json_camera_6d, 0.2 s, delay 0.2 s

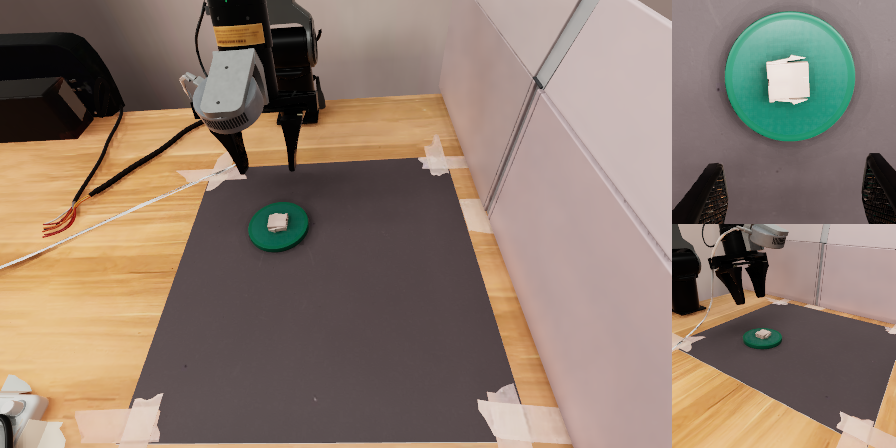R -89 -80 426, 7 83 56, -100 4 6, 58. Camera 370, -8 -62 -78
{"arm": {"position": [-0.089, -0.080, 0.426], "rotation": [-0.027, 0.563, -0.826, -0.997, 0.042, 0.062], "gripper": 0.058}}

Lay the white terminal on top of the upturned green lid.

{"done": true}
